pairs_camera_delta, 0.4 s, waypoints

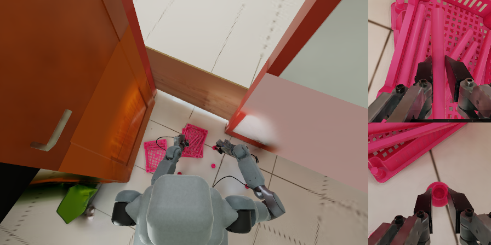R 248 196 1427, -39 3 92, 61 -74 29, 18. L 24 141 1437, 31 -20 93, 95 2 -31, 15. Camera 1491, 0 -36 -93

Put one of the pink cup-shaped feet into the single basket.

R: position x=+0 y=-1 z=-1 rotation rx=+0.1 ry=-0.1 rz=+0.0 grip=-15 | L: position x=+44 y=-14 z=+19 rotation rx=-3.0 ry=-8.6 rz=-1.8 grip=-15
